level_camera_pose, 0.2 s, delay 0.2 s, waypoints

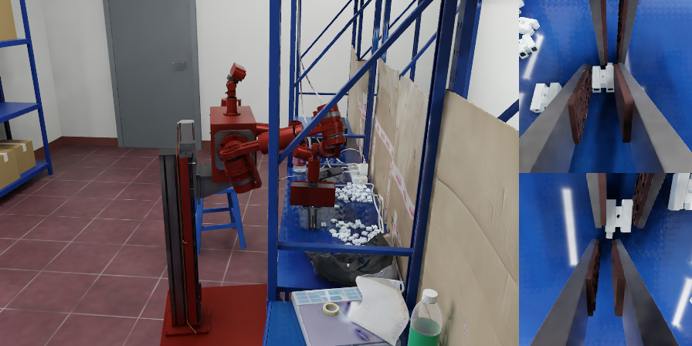R 193 791 1576, -1 100 0, 99 1 -10, 8. L 204 787 1613, -7 61 -79, -100 0 9, 16. Base. Camera 804, 0 34 94, 100 0 0
R548698644499600500599501490008 L551697653493561421400500509016 B500500500

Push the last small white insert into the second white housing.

R550698645499600500600501490007 L550697653494561421400500508008 B500500501
